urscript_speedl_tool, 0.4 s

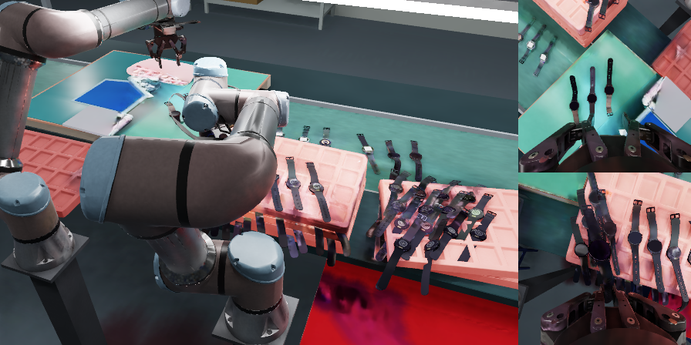R -110 735 941, 0 100 -2, 100 0 -5, 17. L -325 681 1536, 0 100 0, -93 0 -38, 60. Camera 940, 0 61 79, 100 0 0

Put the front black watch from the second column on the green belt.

speedl(in_tool([0.201, 0.211, 0.004, 0.02, -0.15, 0.13]), a=5) # right
rq_move(255) # right
speedl(in_tool([0.000, 0.000, 0.000, 0.00, 0.00, 0.00]), a=5) # left
rq_move(81) # left
